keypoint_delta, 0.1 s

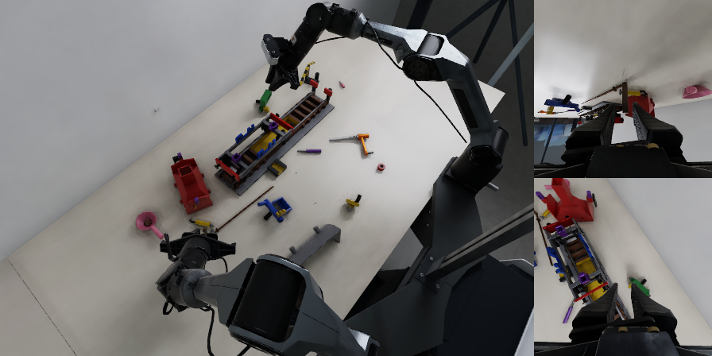R 13 646 708, -52 85 -10, -28 -5 96, 23. L -149 740 291, 2 71 71, -100 -1 4, 29. Camera 797, 0 85 52, 100 0 0

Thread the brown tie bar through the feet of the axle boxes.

R500500500501500496499500504 L499506509502499500493501499
